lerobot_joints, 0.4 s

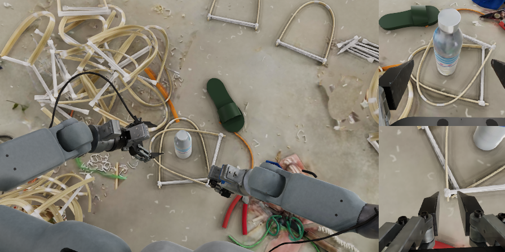R joints -3 66 -83 90 46 -31 -10, 309 81 127, -1 44 -90, 100 5 1, 22. L joints 65 -8 14 -101 -45 -3 22, 353 278 234, 41 -58 -70, -82 -58 0, 87. Camera 92 79 1454, 26 10 -96, 36 -93 0
{"right_j1.pos": -2.7, "right_j2.pos": 66.4, "right_j3.pos": -83.3, "right_j4.pos": 90.4, "right_j5.pos": 46.0, "right_j6.pos": -30.8, "right_j7.pos": -10.1, "right_grip.pos": 21, "left_j1.pos": 65.0, "left_j2.pos": -8.2, "left_j3.pos": 14.4, "left_j4.pos": -100.9, "left_j5.pos": -45.2, "left_j6.pos": -2.9, "left_j7.pos": 22.2, "left_grip.pos": 86}

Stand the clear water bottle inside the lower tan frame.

{"done": true}
